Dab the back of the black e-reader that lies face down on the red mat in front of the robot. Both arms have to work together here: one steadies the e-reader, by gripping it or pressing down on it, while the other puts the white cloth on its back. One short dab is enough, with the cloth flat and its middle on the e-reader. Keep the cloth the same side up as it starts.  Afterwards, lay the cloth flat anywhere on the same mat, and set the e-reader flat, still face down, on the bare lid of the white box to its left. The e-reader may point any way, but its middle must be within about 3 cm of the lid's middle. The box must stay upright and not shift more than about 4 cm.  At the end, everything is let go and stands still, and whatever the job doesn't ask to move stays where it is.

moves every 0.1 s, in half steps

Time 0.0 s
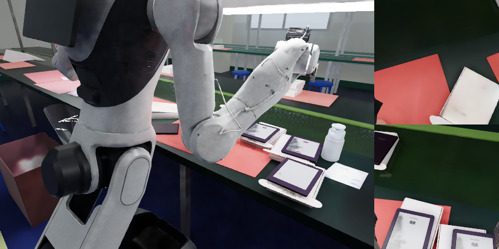C524 R595539458543529585589503454121e509563375 L466531574569556547556501417121e373540504

R486508505496498501464 L503508492494502508500
R468516510493494504464 L506516483488504517500
R450526516490490504475 L511520476485506525500e478434559
R441532519488490505494 L512522472482506530500e477416570
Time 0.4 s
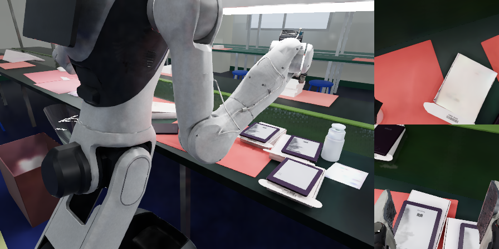C524 R588543460539534585591502458085e508563374 L467534570562569539553500416121e371533512

R434536520486490505500 L509526475483506535500
R434534520486488505500 L512524475483506532500
R458522514491492505500 L509512486489504518500e501444540
R458522514490492504500 L510510485489504518500e503440538
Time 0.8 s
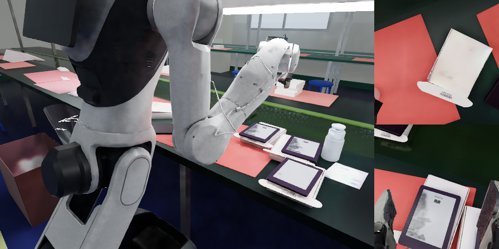C524 R578549464532543584593502464085e505563372 L469539565549583528550500414121e372521522

R446528518487490504500 L504520480486506529500
R457520512491492502500e500494476 L508512485491506519500
R457522512491492502500e502492473 L505510490494502520500
R446532515487490504500 L508520476488504528500e525412542
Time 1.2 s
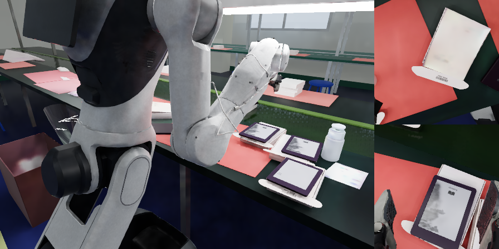C524 R570553466527549583595501468085e504562369 L470542561538590520548500412121e375511529

R457522512490492504500 L505512487492504521500
R459522511490492501500 L505508493492502521500
R448530515486490502500e512492478 L506520480488504528500e545420531
R457524512490492504500e517490474 L505510490494504520500
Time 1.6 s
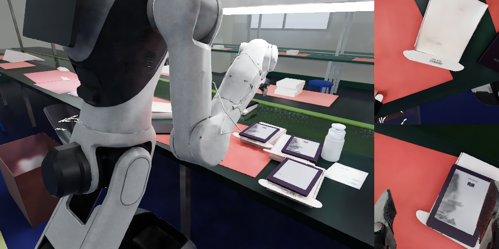C524 R560559469521557580597502474085e505561367 L471547555520597510544500410121e383495536

R457524510490490501500 L506508492494504520500
R446534512486490502500 L508518479488504528500
R460524510490492501500 L506512486492504521500
R463522510491490502500e523490484 L506518480496506520500
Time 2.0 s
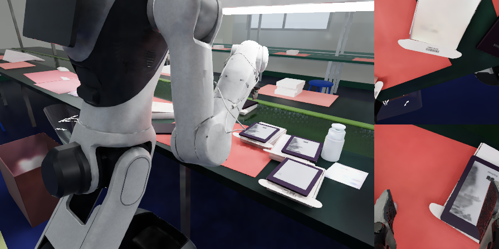C524 R551564471515563576598501479085e506560365 L472550552506600503541500409121e392486539

R454530510487490501500e532488481 L509538459492510524500e560466509
R459528508489490500500 L509532462494510520500
R464524509490490501500 L504532469497508511500
R466526507490492501500 L505540455498508507500
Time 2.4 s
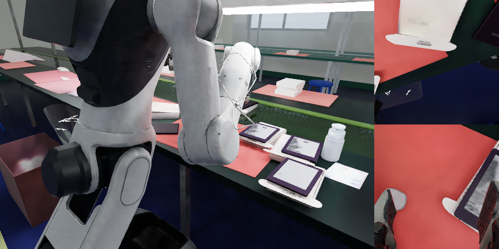C524 R544569472510569572599500486085e511559363 L474557544495600499535501407121e400482540

R461532508487492501500e530492494 L504552442498512507500e528490501
R474520505493494501500e536488489 L500534462498510504500e521476499
R476522503492492500500 L498528469501508501500
R470530503489492500500 L503538459501510499500
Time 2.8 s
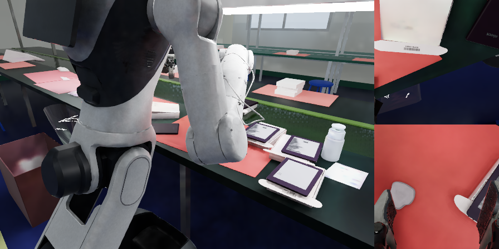C524 R538574473506573568600500491085e515558362 L475564535494600499529501404121e404481540

R463534504487490501500 L502550441500514500500
R476520503493494501500e533490497 L497534462500510500500e514492501
R477522502493494501500e538486494 L497532462499510499500e516490499
R473532498489490500500 L502538458501510499500
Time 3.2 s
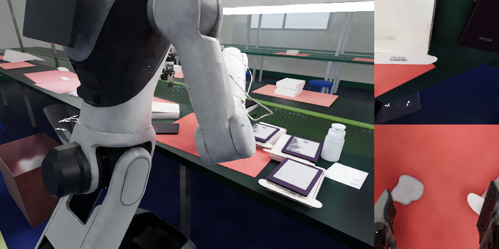C524 R532579474502578563600500496085e519557363 L476572527495600500523501403121e406481540

R466540499486488499500 L501548442501512499500
R482524501492492500500 L497534462500510500500
R480524499492492500500e530490503 L497534462499510501500
R476532498489490500500e537488504 L503542453500510497500
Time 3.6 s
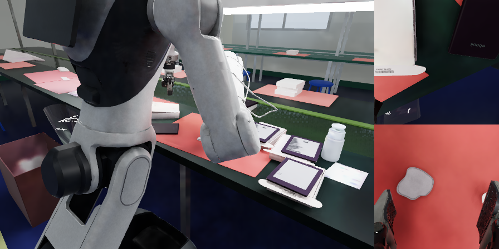C524 R527585473499582557600500502085e522556364 L477580519497600501516501401121e410484541

R473542495486488499500 L501552439499512499500
R483526497492494500500 L496532460499508501500
R483524497493492498500 L497532462500510500500
R479530498492490500500e525492509 L502540458500510497500
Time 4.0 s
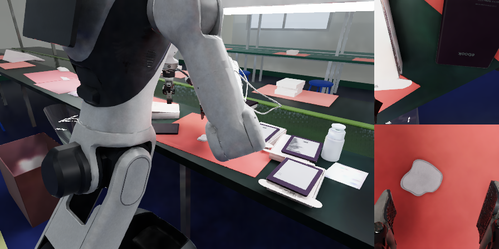C524 R523591473496586551600500508085e525556366 L477587510499600501509501400121e415488540

R476532498489492500500e531492513 L496544449499512499500
R486526497490494498500 L497534462500508500500
R487520498493494498500 L497526467500506500500
R490516498496494498500 L500524473500506500500
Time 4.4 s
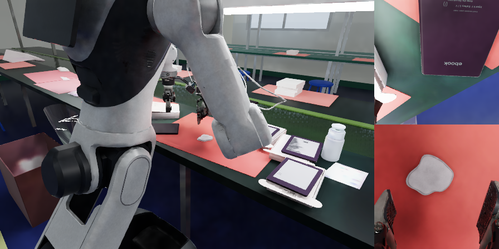C524 R520596472494589546599500512085e529555368 L478593503500600501504501400121e419493540

R490512501e522490507 L498520477
R493510501497498500500e528488507 L498516483500504500500
R497510497 L500514489
R497508497497498500500 L499512490500504500500
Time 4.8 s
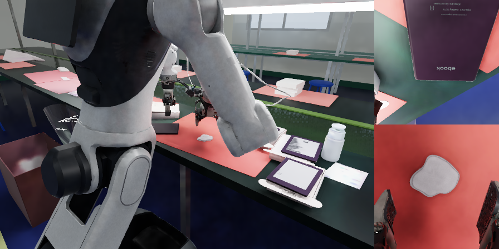C524 R518598472493589545599500514085e532553368 L478596500500600501502501400121e421494539

R497508497497498500500 L499510490
R497506500e522490507 L499510490
R496506498497498500500e527486508 L499510490500502500500
R501506499 L499510493
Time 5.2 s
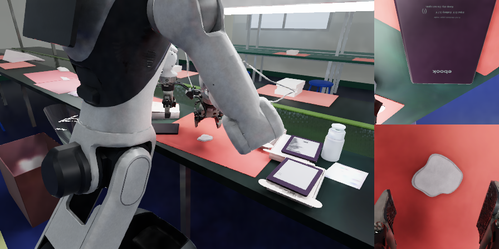C524 R518599472493590543599501515085e535552369 L478597498500600501500501400121e422496539

R500504500 L499506496
hold
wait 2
R500504500499488499500 L500510500
R499506501499478499500 L501518499
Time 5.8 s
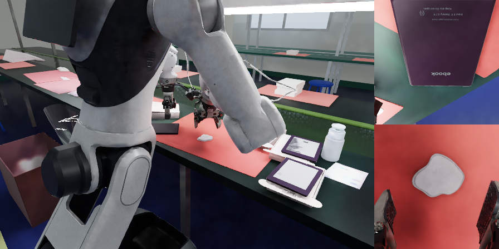C524 R517600472491590542598501521085e536551370 L478599497500600501499501400121e423497538

R501508501500470500500 L502524496
R501510501500466500500e537478507 L502528496
R503512500499464499500e538476511 L503532494500500503500
R503512500500462497500 L503534494
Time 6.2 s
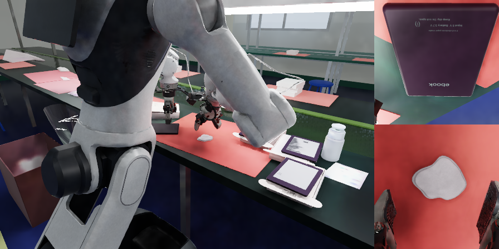C524 R517602472480590538589501545085e542548372 L479605496500600501500501400121e426500537

R504512502501464499500 L503534494
R503512500500464500500 L500534497
R503512500500464500500 L500532497
R501512501500464500500 L499528499
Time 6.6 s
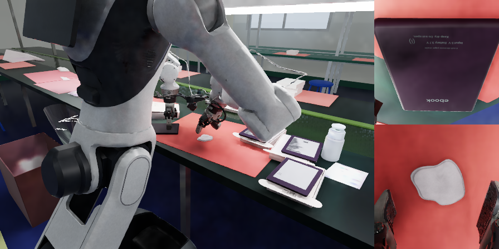C524 R517604471470590532574500568085e545546375 L479611496499600501500501400121e428504536

R501512501499464499500 L499522499
R500510503500464500500 L499520499
R498508504500464500500e524482532 L499516499
R500510503500464500500e528478536 L499512499
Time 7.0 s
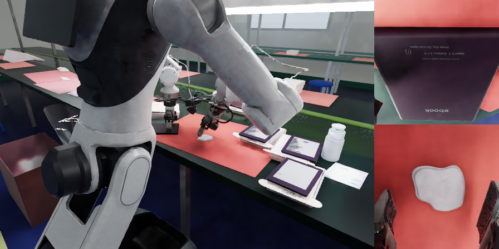C524 R516606472464590524556501583085e548544380 L479614496499600501500501400121e428506535

R504516502499466499500 L499510499
R507520502500474497500 L499510499e496514498
R498512504500486500500 L499508499e496514498
R499510501e521478514 L501504499
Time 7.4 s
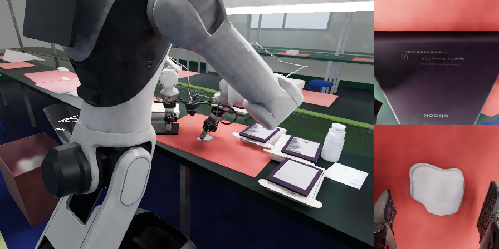C524 R516609472460590517540501592085e551543385 L479616496499600501499501400121e428508535

R499512501e526474511 L501502501
R509514498 L501504501
R504514499 L501504499
R501514499 L501504499
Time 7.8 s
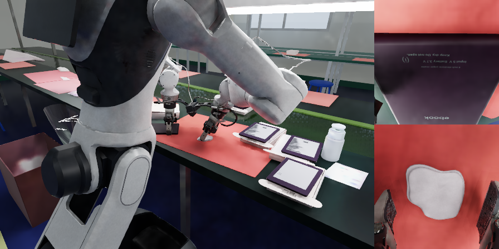C524 R517612472461590517540500592085e554540386 L479617496499600501500501400121e428509535

R499512499e518478511
R496506498e519476509
R509500498
hold
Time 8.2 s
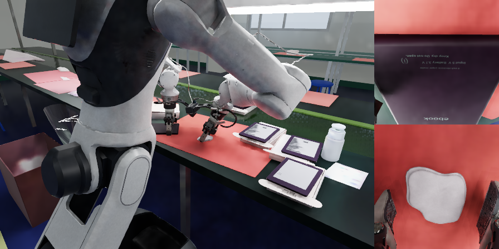C524 R517613472460590516539501592085e556537388 L479617496499600501500501400121e428509535

hold
hold
hold
R500500500500500500464 L500500500499500501460
R500500500500500500464 L500500500499500501460
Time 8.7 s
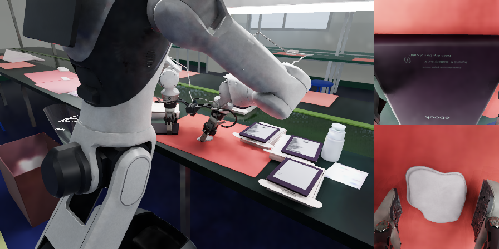C524 R517613472460590517539500592066e556537388 L479616496499600501500501400112e428509535

R500500500500498500476 L497498500499500501460
R497502497500498500493 L494500500499500501460
R499502499500500500493 L494500500500500500460
R499502499500500500493 L496500498500500500460
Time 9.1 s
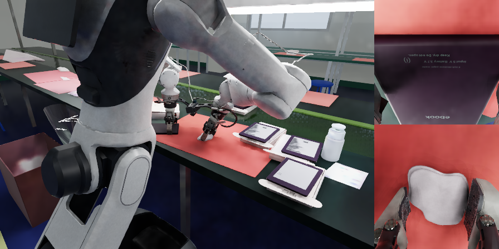C524 R517612472460590517539500592057e556537388 L479616496499600501500501400110e428508535

L496500498
L496500498
L494500500
L496500498
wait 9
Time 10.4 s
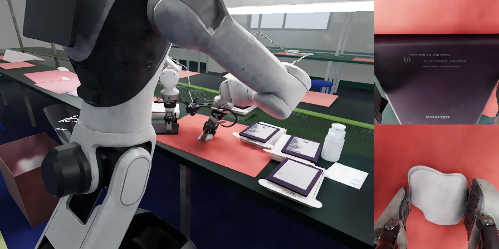C524 R517612472460590517539500592057e556537388 L479616496499600501500501400110e427508535

R499502499500500500514
R499502499500500500509
R499502499500500500506
hold
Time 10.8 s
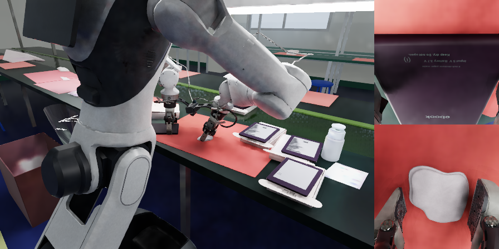C524 R517613472460590516539500592065e556537388 L479616496499600501500501400110e427508535

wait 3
R501502501
hold
Re508490506
Re508490506
hold
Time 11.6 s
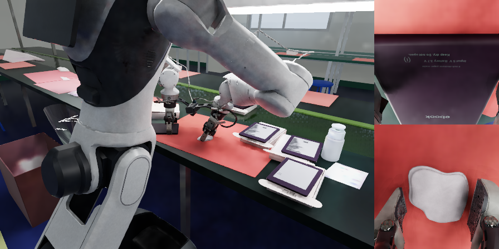C524 R517613472460590516538500592065e557536388 L479616496499600501500501400110e427508535

hold
hold
R500502500500500500485
R500502500500500500485
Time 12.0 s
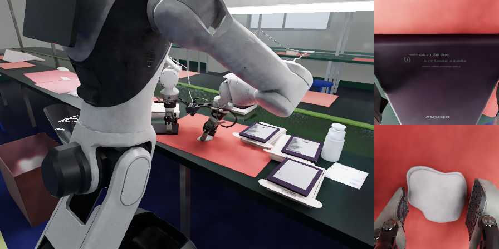C524 R517612472460590517539500592059e557536388 L479616496499600501500501400110e427508535

R500502497500500500489
R500504497499500499493
R500502497499500499493
R500502497500500500493
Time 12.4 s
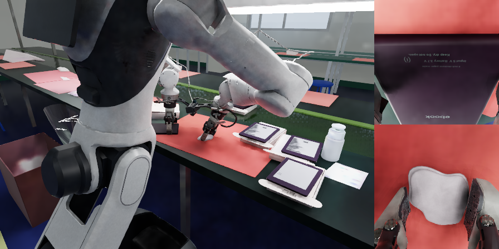C524 R517612472460590517539500592057e557536388 L479616496499600501500501400110e427508535

R500502497
R500502497
R500502497
R500502497
R500502497
R500502497
R499502496
R500502497
R500502497
R500502497
R500502497
R500502497
R500502497
R500502497 L500496500500500497490
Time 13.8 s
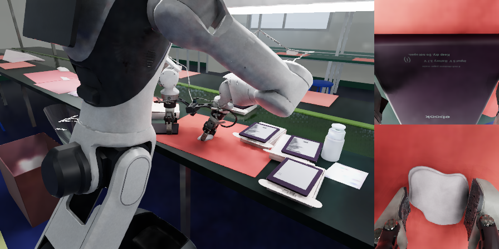C524 R517612472460590517539500592057e557536388 L479616496499600501500501400109e427508535

R500502497 L500494500499500493490
R493476495497504500490 L512492513500490492490
R489448494497506500490e523466495 L524492526502480493490
R470450495501518499490e519472485 L535494535502476493490
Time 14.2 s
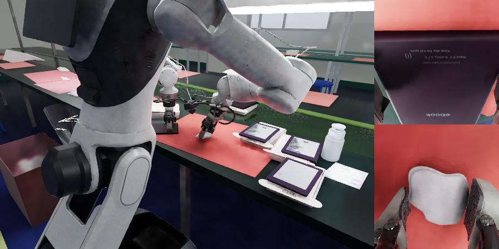C524 R515609471460590516542503591057e558534388 L479615497501600500506500400107e425508536

R458470490504530496504 L541496541503476494460
R439488478501534499500 L542498548503474494460
R500500500500500500490 L500500500500500500460
R500500500500500500490 L500500500500500500460
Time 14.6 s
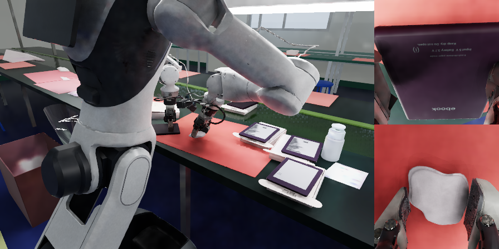C524 R510607468465591522555501583057e558534384 L479613498500600499512499401086e424507536

R508496509502514496504 L506504497497494500460
R482492498 L510506493496496498460
R500494503503500500490 L508510479494496497460
R501494504 L507508463493498495460
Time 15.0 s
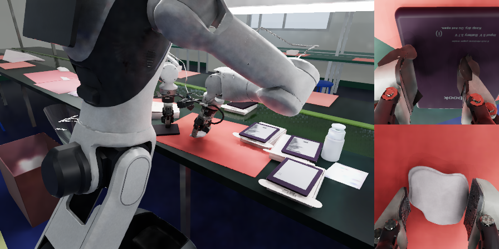C524 R509607468467591523558501582057e558534384 L475612500496600500515501401030e423506537

R501494504501500501504 L512508457493500493464
R500494506 L516502461493504490478
R500496506501500499490 L508500468496504493494
R501496504 L514496460495506488500
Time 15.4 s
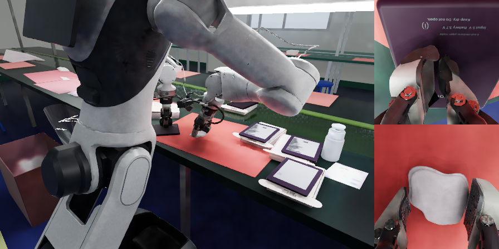C524 R509606468467591523558501582057e558534384 L473612497495600499516500401000e422507537

R500496503500500500504 L508494473496504493500e499504499
L521494472498504489500
R500500503500500500490 L515494484499502493500
L515496502
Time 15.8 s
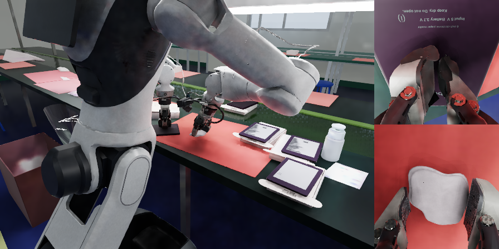C524 R509606469466591523558501582057e558534384 L473612493497600497514497401000e422507537

R500500500500500500504 L515496505
L515496505
R501500499500500500490 L515496505
L510496505
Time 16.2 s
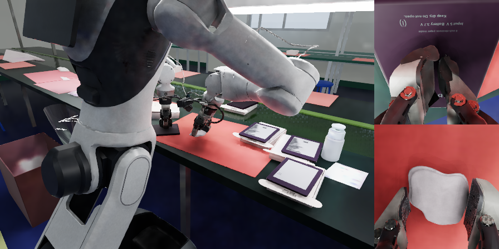C524 R509606469466591523558501582057e558534384 L474612493499600497514497401000e422508537

R501500499500500500504 L506498503
L504498502
R500500500500500500490
hold
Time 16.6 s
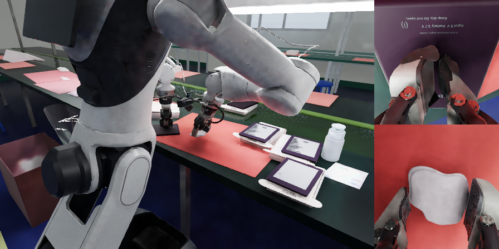C524 R509606469466591523558501582056e558534384 L475611493499600497514497401000e422508537

R500500500500500500504
L507500502501500501540
R500500500500500500490 L515500502503500500540
L521500505503500500540
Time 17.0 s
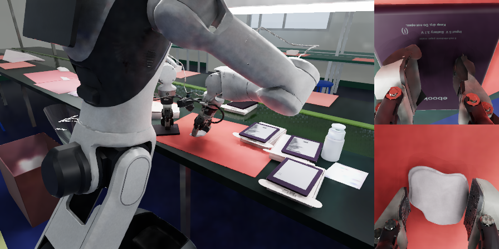C524 R509606469466591523558501582056e558534384 L477611493499600498514499401035e423508536

R500500500500500500504 L520500506503500500540
L518500505503500500540
R500500500500500500490 L518500502504498502540
L511502503501498501540
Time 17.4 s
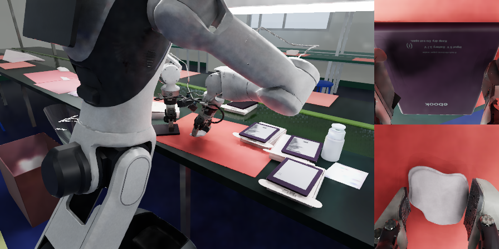C524 R509606469466591523558501582056e558534384 L480612494499600501514501401092e426508535

R500500500500500500504 L504506502500500500536
L500512503500500500521
R500500500500500500490 L497516500500500500508
L496512498
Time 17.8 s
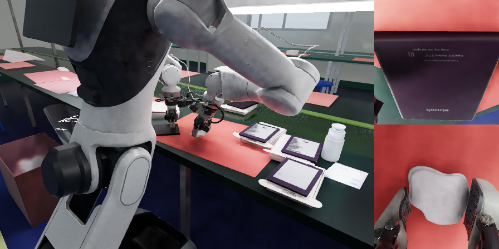C524 R509606469466591523558501582056e558534384 L481613494500600501515501401119e427509535

R500500500500500500504 L496512498
L497514500
R500500500500500500490 L496514498
L496514498
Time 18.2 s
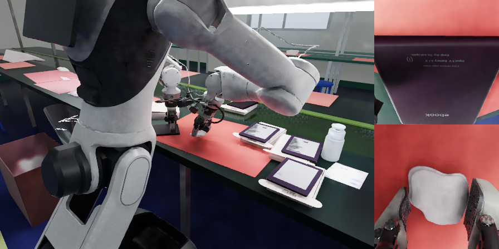C524 R509606469466591523558501582056e558534384 L481615494500600501515501401119e427510534

R500500500500500500504 L496514498
L496510498
R500500500500500500490 L496506498
L496502498
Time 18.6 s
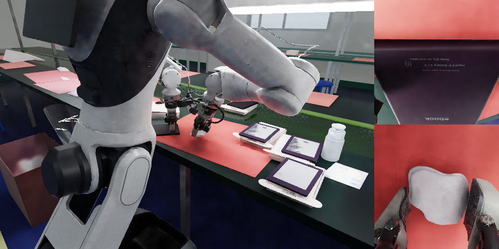C524 R509606469466591523558501582056e558534384 L481616494500600501515501401119e427511534

R500500500500500500504 L496502498
L496502498
R500500500500500500490
hold
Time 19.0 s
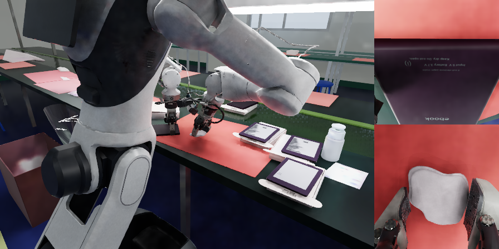C524 R509606469466591523558501582056e558534384 L481616494500600501515501401119e427511534

R500500500500500500504
hold
R500500500500500500490 L501502499499500501483
L500504497499500501483
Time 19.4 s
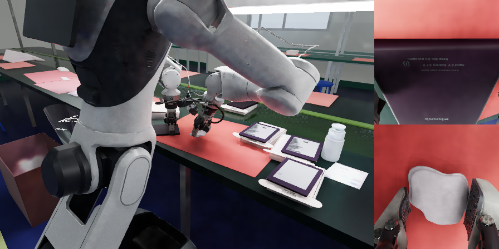C524 R509606469466591523558501582056e558534384 L480616494499600501514501401112e427511534

R500500500500500500504 L501504499500500500488
L500502497500500500493
R500500500500500500490 L500502497500500500493
L500502497500500500493
